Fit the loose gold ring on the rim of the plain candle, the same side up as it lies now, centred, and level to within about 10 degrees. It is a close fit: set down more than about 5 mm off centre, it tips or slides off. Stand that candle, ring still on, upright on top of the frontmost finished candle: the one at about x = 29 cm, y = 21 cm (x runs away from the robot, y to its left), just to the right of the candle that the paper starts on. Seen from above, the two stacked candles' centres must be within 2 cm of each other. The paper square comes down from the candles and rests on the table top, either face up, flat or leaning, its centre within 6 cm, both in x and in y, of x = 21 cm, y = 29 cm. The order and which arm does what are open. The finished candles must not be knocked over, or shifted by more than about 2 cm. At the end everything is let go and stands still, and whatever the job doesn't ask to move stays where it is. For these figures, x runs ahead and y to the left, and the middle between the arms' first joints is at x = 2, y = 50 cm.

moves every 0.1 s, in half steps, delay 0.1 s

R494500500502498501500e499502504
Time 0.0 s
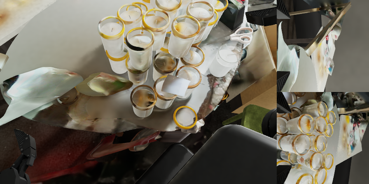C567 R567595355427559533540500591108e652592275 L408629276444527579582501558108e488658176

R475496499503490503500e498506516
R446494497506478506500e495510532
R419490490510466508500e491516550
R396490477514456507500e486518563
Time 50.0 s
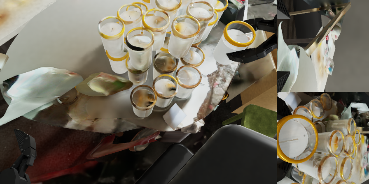C567 R567624343425564514519500598076e633529268 L408629276444527579582501558108e488658176

R478502486
R476502485
R476502485
R478502486
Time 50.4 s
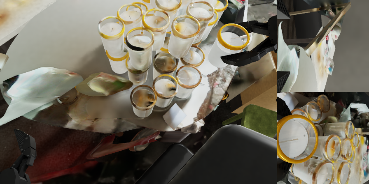C567 R562624340425564515519500598076e632528267 L408629276444527579582501558108e488658176

R478500486500502500490
R478502486
R476502483
R476504485
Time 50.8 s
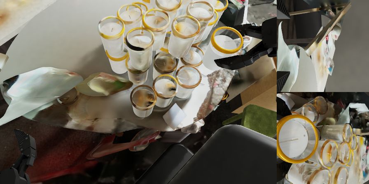C567 R557624337425564515520500598076e631527266 L408629276444527579582501558108e488658176

R476504485
R476502485
R476502485
R478504486
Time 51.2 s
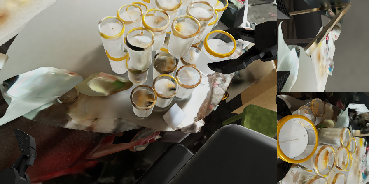C567 R552624334425564515520500598076e630526266 L408629276444527579582501558108e488658176

R479504486
R486502491
R488504493
R488506493
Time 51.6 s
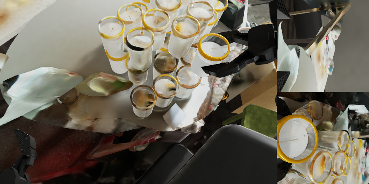C567 R548624332425564515520500598076e629525267 L408629276444527579582501558108e488658176

R484506490
R486506493
R488506493
R488506493
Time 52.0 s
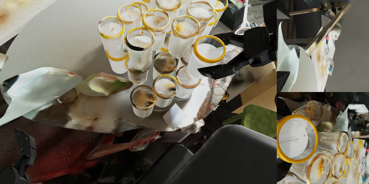C567 R545625331425564516520499598076e629524268 L408629276444527579582501558108e488658176

R489504494
R491504495
R491504495
R491504495
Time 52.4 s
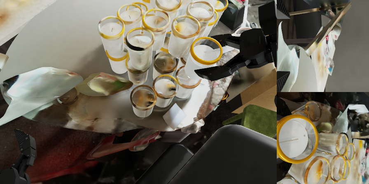C567 R543625330425564516520500598076e628524269 L408629276444527579582501558108e488658176

R491504495
R491506495
R491506495
R491504495
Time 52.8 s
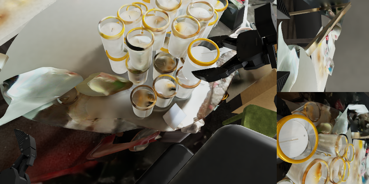C567 R541626329425564516520500598076e628524270 L408629276444527579582501558108e488658176

R491504495
R491504495
R491504495
R497504497
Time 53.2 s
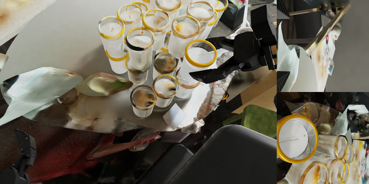C567 R539626328425564516520500598076e628524271 L408629276444527579582501558108e488658176

R499504497
hold
hold
R500506500
R501510498
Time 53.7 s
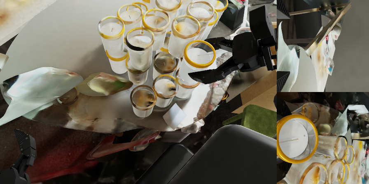C567 R539627328425564515520500598076e628524272 L408629276444527579582501558108e488658176

R503512499
R502510501
R501508503
R503510503
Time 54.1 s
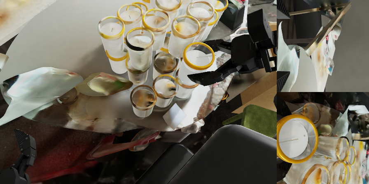C567 R539628328425564515520500598076e629525273 L408629276444527579582501558108e488658176

R504510501
R502508501
R501506503
R501504503
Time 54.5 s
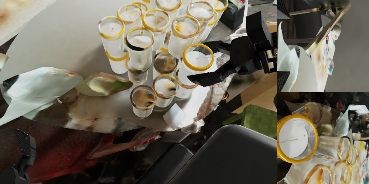C567 R539630328425564515520500598076e630526275 L408629276444527579582501558108e488658176

R504504501e493496508
R504504501e494494506
R504504501
R504504501
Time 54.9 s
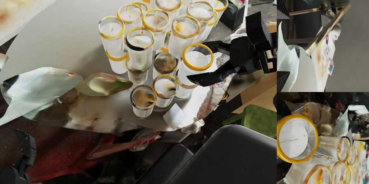C567 R539630328424564515520500598076e630526276 L408629276444527579582501558108e488658176

R504504501
R504502501
R500500500
hold
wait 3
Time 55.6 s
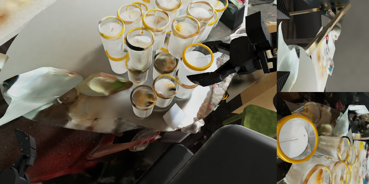C567 R539630328425564515520500598076e630526276 L408629276444527579582501558108e488658176

R500500500500500500533
R500500500500500500533
R500500500499500502528
R500500500499500502513
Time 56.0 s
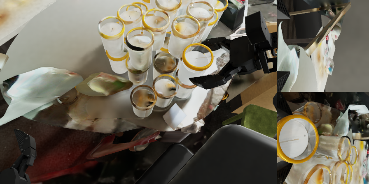C567 R539630328425564515520500598100e629526276 L408629276444527579582501558108e488658176

R498498499
R496496499
hold
hold
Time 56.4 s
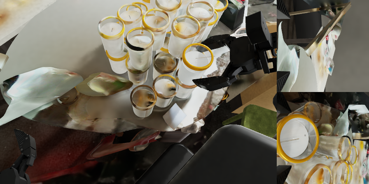C567 R539630328425564515520500598108e629525275 L408629276444527579582501558108e488658176

R528480493
R557462489
R575456497
R577456498
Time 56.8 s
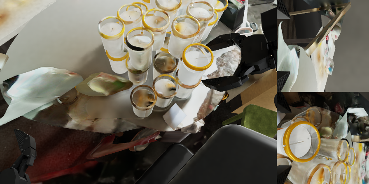C567 R545625325424563513518501598108e627523266 L408629276444527579582501558108e488658176

R548472502
R519492507
hold
hold
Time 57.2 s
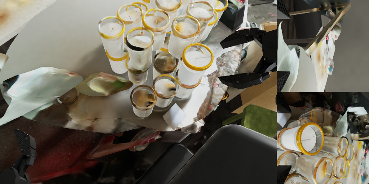C567 R553620325424564515520500598108e623522255 L408629276444527579582501558108e488658176

hold
hold
hold
hold
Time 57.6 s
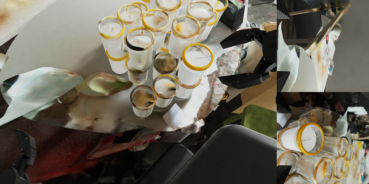C567 R553620325424564515520500598108e623522255 L408629276444527579582501558108e488658176

hold
hold
hold
hold
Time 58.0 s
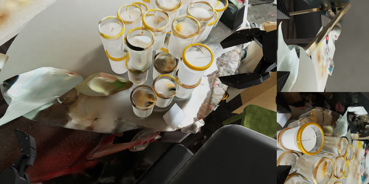C567 R553620325424564515520500598108e623522255 L408629276444527579582501558108e488658176

hold
hold
hold
hold
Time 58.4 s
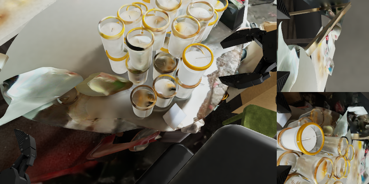C567 R553620325424564515520500598108e623522255 L408629276444527579582501558108e488658176

done
